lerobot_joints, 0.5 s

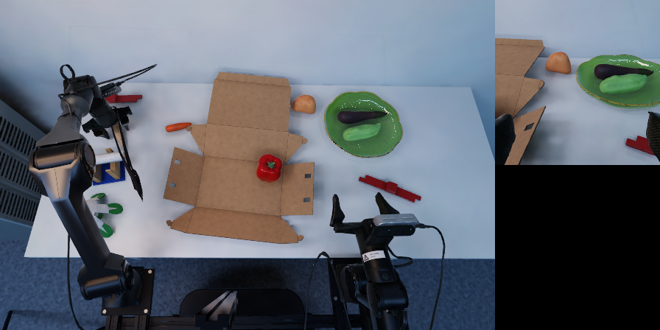R joints 2 -2 1 -5 17 5, 181 -288 166, 97 4 -25, 4 -100 0, 100. L joints 13 131 -103 -2 64 -13, 449 394 20, 0 0 -100, -46 89 0, 56. Camera -2 -2 863, 36 -2 -93, -1 -100 2
{"right_j1.pos": 1.6, "right_j2.pos": -2.1, "right_j3.pos": 1.4, "right_j4.pos": -5.0, "right_j5.pos": 16.6, "right_j6.pos": 5.4, "right_grip.pos": 100, "left_j1.pos": 13.3, "left_j2.pos": 131.2, "left_j3.pos": -102.7, "left_j4.pos": -1.8, "left_j5.pos": 63.5, "left_j6.pos": -13.2, "left_grip.pos": 56}

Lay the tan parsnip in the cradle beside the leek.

{"right_j1.pos": 1.6, "right_j2.pos": -2.1, "right_j3.pos": 1.4, "right_j4.pos": -5.0, "right_j5.pos": 16.6, "right_j6.pos": 5.4, "right_grip.pos": 100, "left_j1.pos": 13.2, "left_j2.pos": 132.5, "left_j3.pos": -104.1, "left_j4.pos": -1.6, "left_j5.pos": 64.1, "left_j6.pos": -13.3, "left_grip.pos": 0}
